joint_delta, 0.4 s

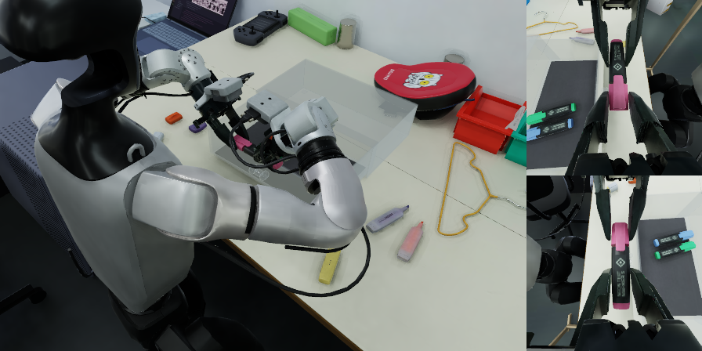R joints -58 -49 42 -18 30 57 63, 261 -26 135, -2 63 -78, 100 2 -1, 24. L joints -43 52 -33 -16 -30 42 -65, 260 34 133, 1 -79 -62, -100 -2 1, 25. Camera -181 -432 667, 53 48 -70, 68 -74 0

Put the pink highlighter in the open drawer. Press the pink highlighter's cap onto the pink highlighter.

R526535480505508492473482 L518460505509495486525482
